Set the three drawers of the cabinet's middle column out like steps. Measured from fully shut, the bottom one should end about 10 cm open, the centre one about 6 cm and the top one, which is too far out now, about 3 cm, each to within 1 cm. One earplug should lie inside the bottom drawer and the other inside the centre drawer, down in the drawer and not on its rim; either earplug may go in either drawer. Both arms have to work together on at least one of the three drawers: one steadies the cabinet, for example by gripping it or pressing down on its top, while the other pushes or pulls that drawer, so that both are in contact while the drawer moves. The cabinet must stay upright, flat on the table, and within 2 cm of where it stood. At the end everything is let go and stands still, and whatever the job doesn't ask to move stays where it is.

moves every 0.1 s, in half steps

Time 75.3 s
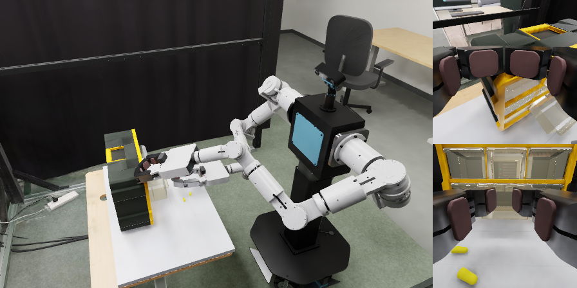C534 R448774571406496466466503594036e536764688 L416714518409537518520502598000e572720457 E500534

hold
R500500500500500500506
hold
hold
hold
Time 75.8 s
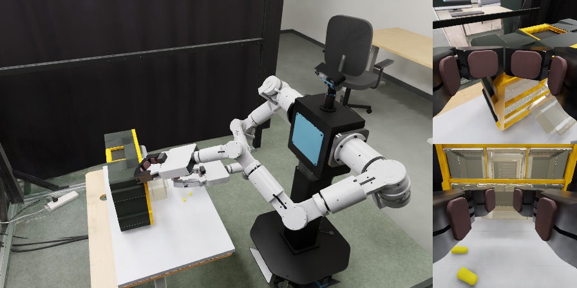C534 R448774571406496466466503594038e536764688 L416714518409537518520502598000e572720457 E500534

hold
hold
R500500500500500500507
R500500500500500500505
hold
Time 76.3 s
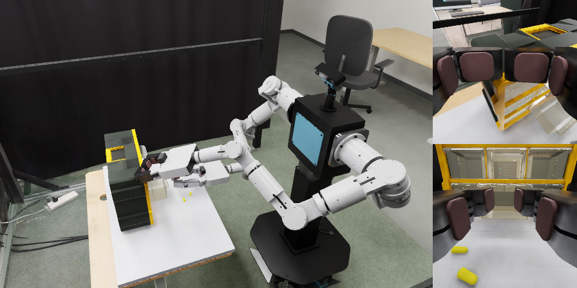C534 R448774571406496466466503594041e536764688 L416714518409537518520502598000e572720457 E500534

hold
hold
hold
R500500500500500500506
hold
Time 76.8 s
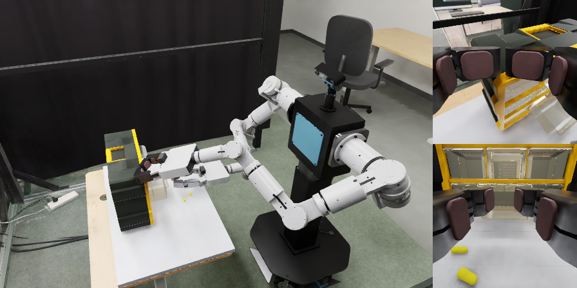C534 R448774571406496466466503594043e536764688 L416714518409537518520502598000e572720457 E500534

hold
hold
hold
hold
R500500500500500500506
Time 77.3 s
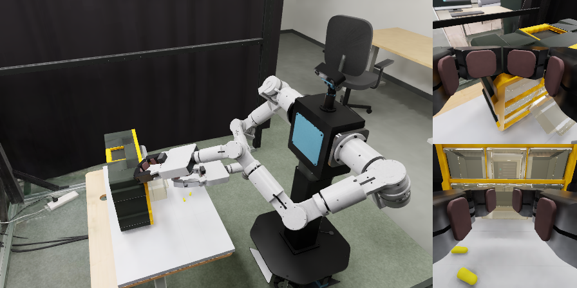C534 R448774571406496466466503594040e536764688 L416714518409537518520502598000e572720457 E500534

R500502500500500500505
hold
hold
hold
R501496498497498501500e500498506
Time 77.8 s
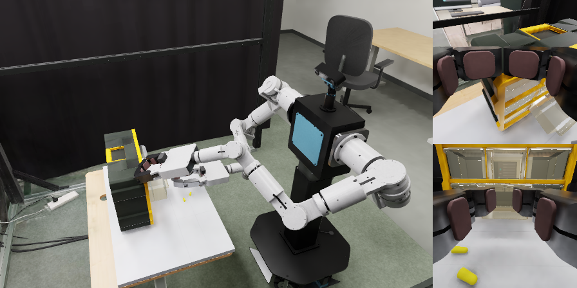C534 R448773571406496466465503594037e536763690 L416714518409537518520502598000e572720457 E500534

R502486494494488504500e499488533
R509478493491476507506e498474570
R518484496491466507506e500458596
R534502500497462503500e506446608
R548528509505460498500e513438611
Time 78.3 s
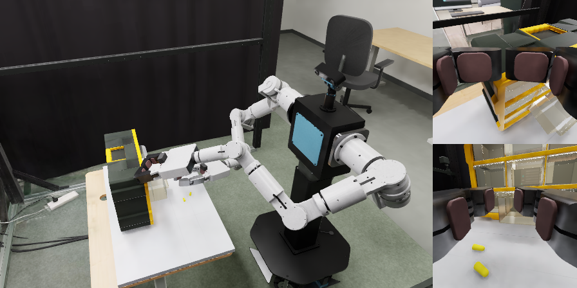C534 R455771567420490440440508579040e537754709 L416714518409537518520502598000e572720457 E500534

R554550522509462493500e519432607
R551564531514470490500e521436588
R541566534516480491506e519448566
R524544528510488495505e514468539
R508516513503496497500e507488515
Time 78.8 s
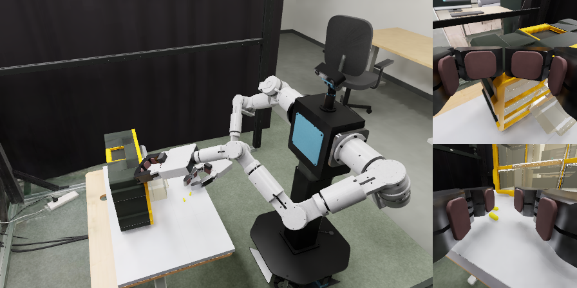C534 R466785574435502424424506565041e541741728 L416714518409537518520502598000e572720457 E500534

R501504504
hold
R500500500500500500506
R500500500500500500506
R501498496499498502500e498498499
